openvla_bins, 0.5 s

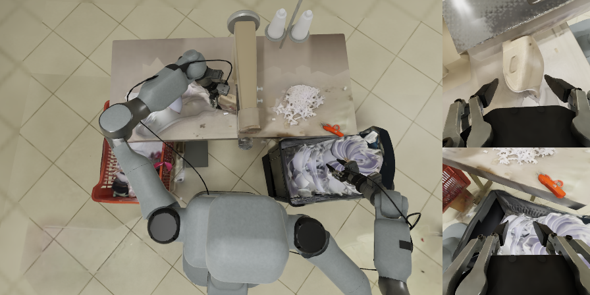R 513 71 1097, -26 -41 87, 90 -42 7, 54. L 13 -227 1154, 37 27 89, -32 94 -16, 92. Camera 1138, 0 -16 -99

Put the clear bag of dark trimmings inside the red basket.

128 128 128 128 128 128 141 127 127 125 127 128 129 77
